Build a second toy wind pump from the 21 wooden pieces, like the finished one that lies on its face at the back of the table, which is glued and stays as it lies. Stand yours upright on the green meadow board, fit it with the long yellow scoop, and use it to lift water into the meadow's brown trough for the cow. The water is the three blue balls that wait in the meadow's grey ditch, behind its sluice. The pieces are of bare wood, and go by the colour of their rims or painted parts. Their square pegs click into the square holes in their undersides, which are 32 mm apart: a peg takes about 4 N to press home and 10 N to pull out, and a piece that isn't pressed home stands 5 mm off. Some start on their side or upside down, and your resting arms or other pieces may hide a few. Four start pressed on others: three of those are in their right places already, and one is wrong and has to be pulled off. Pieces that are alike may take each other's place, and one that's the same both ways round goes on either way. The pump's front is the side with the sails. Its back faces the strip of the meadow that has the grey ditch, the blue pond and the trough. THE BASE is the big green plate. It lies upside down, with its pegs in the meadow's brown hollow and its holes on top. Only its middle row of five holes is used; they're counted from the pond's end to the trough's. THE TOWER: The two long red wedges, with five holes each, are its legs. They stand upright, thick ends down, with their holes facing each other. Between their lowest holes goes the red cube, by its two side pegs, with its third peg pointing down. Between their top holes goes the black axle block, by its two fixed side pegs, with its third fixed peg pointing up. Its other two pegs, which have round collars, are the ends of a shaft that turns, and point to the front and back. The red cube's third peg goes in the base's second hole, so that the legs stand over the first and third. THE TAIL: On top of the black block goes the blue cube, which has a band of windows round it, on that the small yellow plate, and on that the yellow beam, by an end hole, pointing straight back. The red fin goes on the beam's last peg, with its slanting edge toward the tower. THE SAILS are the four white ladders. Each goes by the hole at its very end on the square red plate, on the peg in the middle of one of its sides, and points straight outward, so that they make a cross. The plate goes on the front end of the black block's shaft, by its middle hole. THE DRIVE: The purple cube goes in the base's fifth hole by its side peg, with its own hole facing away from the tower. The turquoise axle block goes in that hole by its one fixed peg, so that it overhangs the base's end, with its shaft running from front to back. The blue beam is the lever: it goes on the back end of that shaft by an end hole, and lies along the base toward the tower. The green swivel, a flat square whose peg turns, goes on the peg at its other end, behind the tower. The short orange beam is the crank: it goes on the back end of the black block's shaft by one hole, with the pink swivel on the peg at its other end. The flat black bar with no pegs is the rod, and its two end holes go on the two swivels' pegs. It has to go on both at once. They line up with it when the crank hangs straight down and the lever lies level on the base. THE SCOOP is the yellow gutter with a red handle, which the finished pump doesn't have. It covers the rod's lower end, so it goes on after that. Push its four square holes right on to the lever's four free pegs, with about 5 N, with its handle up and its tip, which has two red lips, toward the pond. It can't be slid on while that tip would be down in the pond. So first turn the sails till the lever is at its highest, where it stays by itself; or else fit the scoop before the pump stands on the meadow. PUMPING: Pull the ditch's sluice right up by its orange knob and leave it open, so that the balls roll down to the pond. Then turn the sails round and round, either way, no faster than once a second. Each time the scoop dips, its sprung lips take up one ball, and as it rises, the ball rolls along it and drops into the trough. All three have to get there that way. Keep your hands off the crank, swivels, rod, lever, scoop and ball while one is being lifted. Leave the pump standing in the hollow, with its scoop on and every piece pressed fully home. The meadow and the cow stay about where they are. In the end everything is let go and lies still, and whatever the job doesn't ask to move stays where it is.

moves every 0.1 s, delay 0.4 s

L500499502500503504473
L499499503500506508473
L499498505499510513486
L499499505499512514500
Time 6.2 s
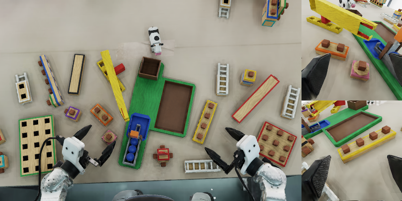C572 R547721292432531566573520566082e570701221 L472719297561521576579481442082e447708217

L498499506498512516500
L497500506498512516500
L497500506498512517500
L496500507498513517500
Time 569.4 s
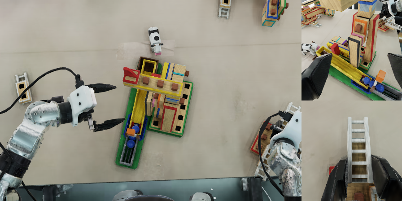C572 R593720306539566564585502447031e581688231 L486685307592531524525501403078e428670252

R496499494
R496499495499498499490
R496499498
R497499499
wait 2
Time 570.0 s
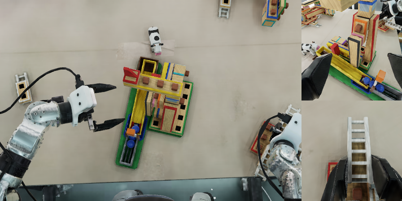C572 R593720304539567563585500448031e581688230 L486685307592531524525501403078e428670252

hold
hold
R500500501
R501500502501500500490
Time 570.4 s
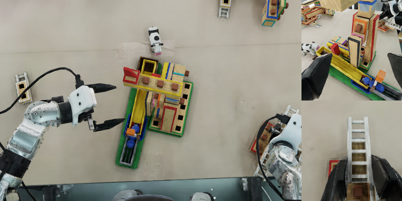C572 R592719303539567563586499449031e582688230 L486685307592531524525501403078e428670252

hold
hold
hold
hold
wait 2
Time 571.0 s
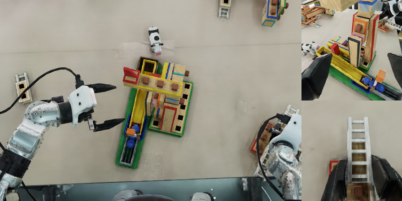C572 R592719303539567564586499449031e582687230 L486685307592531524525501403078e428670252

hold
hold
R500501501
R500503500
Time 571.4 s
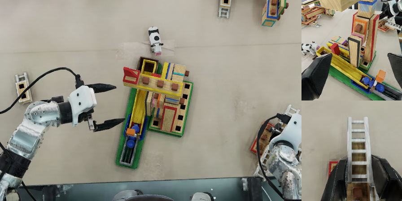C572 R592719304539566564586499449031e582688230 L486685307592531524525501403078e428670252

R500504499
R501504500
R502504501499500499490
R502504501
R502502501
R502502498499500500490
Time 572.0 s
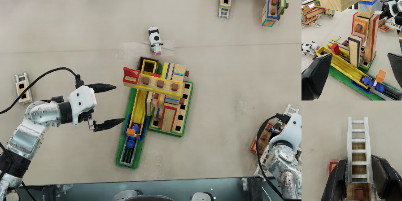C572 R592720304539566564586500449031e581688230 L486685307592531524525501403078e428670252

R503501496
R502501494
R501501493
R498501494
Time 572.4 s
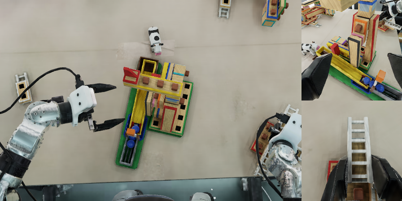C572 R593721304539567564586499449031e581688231 L486685307592531524525501403078e428670252

R496501495
R495502497
R495501499
R495502501
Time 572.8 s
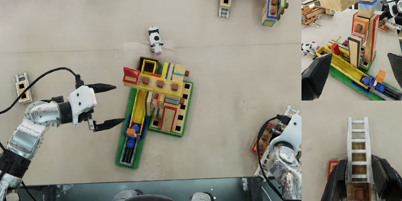C572 R593721303539566564586499449031e581688230 L486685307592531524525501403078e428670252

R495502503
R497502504
R500502504
R502502501
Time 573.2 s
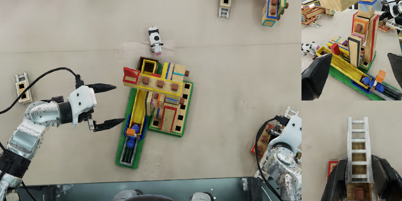C572 R592721303540566563585498448031e581688229 L486685307592531524525501403078e428670252

R503503498
R502502497
R502501496
R502501497
